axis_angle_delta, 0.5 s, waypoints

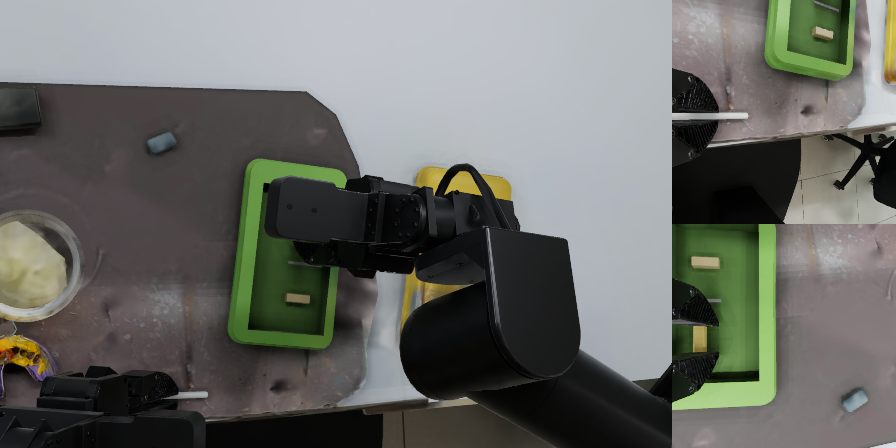R 312 -10 29, 2 24 -97, 99 -11 0, 23. L 143 137 22, -1 -53 -85, -100 1 0, 6. Camera 284 191 858, 4 -27 -96, 0 -96 27

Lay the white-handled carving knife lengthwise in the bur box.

right position: 0.0 0.0 -0.1; rotation: 0.30 0.93 -0.20 0.2; gripper: 3.8
left position: 0.0 -0.1 0.0; rotation: -0.77 -0.62 -0.13 0.1; gripper: 0.0
